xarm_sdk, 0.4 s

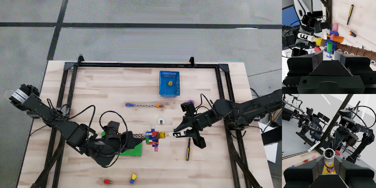R -112 -114 281, -45 89 5, 77 36 53, 18. L -143 39 272, 22 -86 -46, 2 47 -88, 22. Camera -296 25 1045, 42 0 -91, 1 -100 0
right.set_servo_cartesian([-111.8, -114.5, 280.6, 84.9, -57.8, -148.9])
right.set_gripper_position(189)
left.set_servo_cartesian([-143.5, 38.7, 272.2, -117.3, 6.9, -169.0])
left.set_gripper_position(236)

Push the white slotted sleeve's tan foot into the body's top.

right.set_servo_cartesian([-111.3, -108.9, 276.5, 86.0, -57.9, -150.3])
right.set_gripper_position(0)
left.set_servo_cartesian([-143.5, 38.6, 272.0, -117.3, 6.9, -169.0])
left.set_gripper_position(249)
